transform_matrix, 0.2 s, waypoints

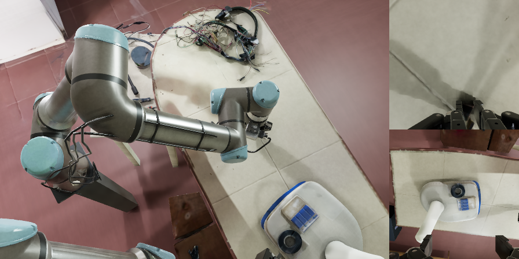R 372 -333 434, 49 -2 -87, 0 100 -2, 87. L 634 46 13, 1 0 -100, -60 80 0, 20. Camera 250 -163 1149, 18 27 -95, 83 -55 0
right matrix: -0.870 0.002 0.493 0.372 -0.009 1.000 -0.021 -0.333 -0.493 -0.023 -0.870 0.434; gripper: 0.087
left matrix: -0.796 -0.605 0.009 0.634 -0.605 0.796 0.001 0.046 -0.008 -0.005 -1.000 0.013; gripper: 0.020

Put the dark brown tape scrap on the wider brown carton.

left matrix: -0.796 -0.605 0.001 0.633 -0.605 0.796 0.001 0.046 -0.001 0.000 -1.000 0.016; gripper: 0.000
